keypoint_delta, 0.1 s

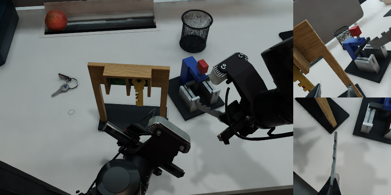R 149 448 290, -41 82 39, 76 8 64, 3. L 22 470 300, 34 5 94, 80 50 -32, 31. Camera 611, 0 80 60, 100 0 0

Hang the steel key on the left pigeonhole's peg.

R499499500501500500494499495 L503498500518508488524488495
